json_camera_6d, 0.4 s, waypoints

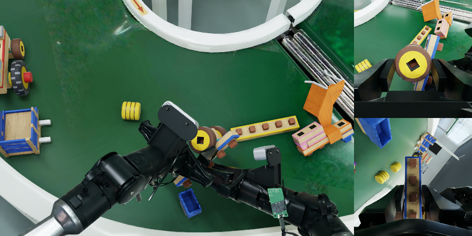R 55 100 928, -83 -33 46, -49 1 -87, 31. L 44 43 887, 58 -21 79, 72 59 -37, 51. Camera 1019, 0 -43 -90
{"right": {"position": [0.055, 0.100, 0.928], "rotation": [-0.281, 0.946, 0.164, -0.486, 0.007, -0.874], "gripper": 0.031}, "left": {"position": [0.044, 0.043, 0.887], "rotation": [0.387, -0.782, -0.488, 0.718, 0.588, -0.374], "gripper": 0.051}}

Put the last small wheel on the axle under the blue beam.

{"right": {"position": [0.053, 0.102, 0.927], "rotation": [-0.270, 0.948, 0.169, -0.486, 0.017, -0.874], "gripper": 0.000}, "left": {"position": [0.042, 0.046, 0.892], "rotation": [0.394, -0.752, -0.529, 0.699, 0.619, -0.358], "gripper": 0.010}}
